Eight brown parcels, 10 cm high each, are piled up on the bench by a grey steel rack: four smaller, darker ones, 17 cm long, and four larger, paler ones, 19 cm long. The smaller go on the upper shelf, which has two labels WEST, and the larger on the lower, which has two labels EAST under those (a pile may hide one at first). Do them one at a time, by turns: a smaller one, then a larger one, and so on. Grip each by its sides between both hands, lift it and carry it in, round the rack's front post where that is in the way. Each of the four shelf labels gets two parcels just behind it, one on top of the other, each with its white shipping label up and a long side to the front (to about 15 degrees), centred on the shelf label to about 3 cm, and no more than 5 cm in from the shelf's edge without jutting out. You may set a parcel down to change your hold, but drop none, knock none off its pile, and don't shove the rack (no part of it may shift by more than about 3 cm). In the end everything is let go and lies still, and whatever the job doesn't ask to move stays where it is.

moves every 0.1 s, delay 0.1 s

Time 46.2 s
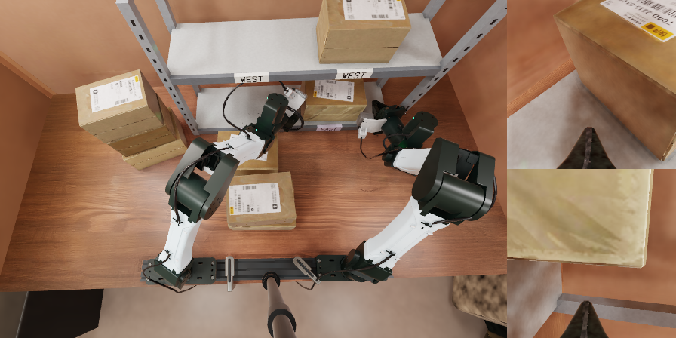C570 R594668366481521596498402521000 L524670367547545576575525439000

R507497443487529504500 L457459456504500521500
R496497440486527512500 L445454458502499517500
R482497441488523518500 L437453458499498511500
R474497442490520522500 L435453459497497506500
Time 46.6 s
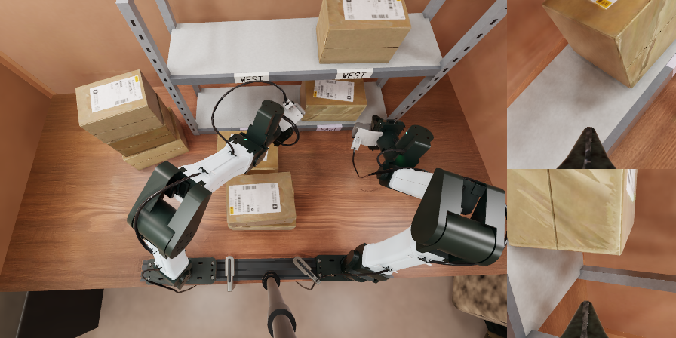C570 R588665349497532595507406533000 L515659348543557571564537432000

R468501444491516525500 L432459459496496501500
R464502445491514526500 L434463457495496498500
R459503447492511527500 L436471453495496495500
R457503447493509527500 L438476451495497494500
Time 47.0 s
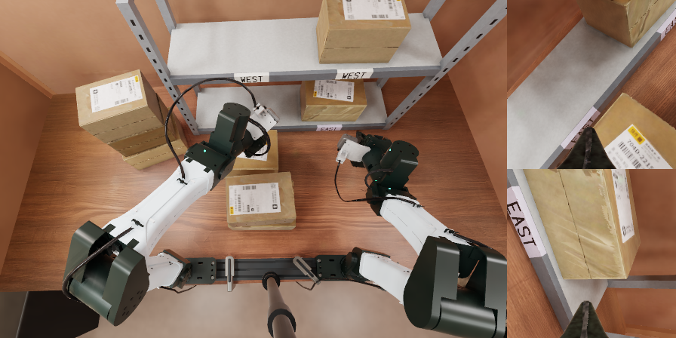C570 R571661333492539592529413540000 L495645333541562567565532431000

R456505447493507528500 L440486446497497493500
R456507446492505529500 L443493443498497493500
R457508447491503530500 L449505440499498493500
R460508448491502531500 L456512441501499493500
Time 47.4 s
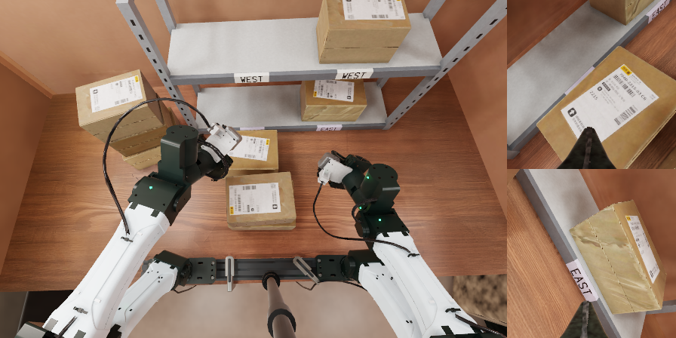C570 R549657316473539588548426547000 L475639314545561566570522432000

R469509455490503528500 L469520448503501494500
R476511461489504526500 L479524455503503495500
R487508474489506520500 L493517468504506497500
R495506484490507516500 L501508478506507498500
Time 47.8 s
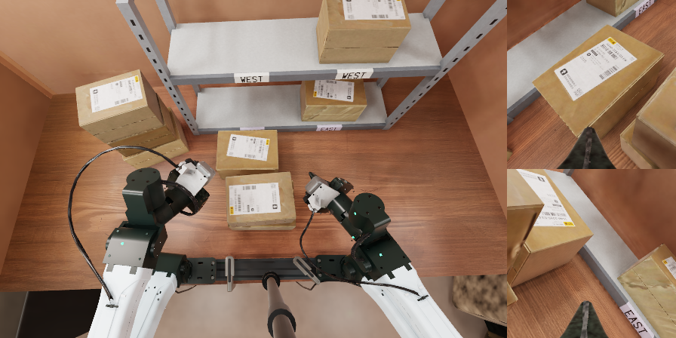C570 R532652299450531581560445558000 L466642297550553568571518432000

R506508496492510509500 L502504488504505499500
R511509502495511504500 L498506494
R514511505496511501500 L494509499
R515511506497511500500 L493511500499497503500
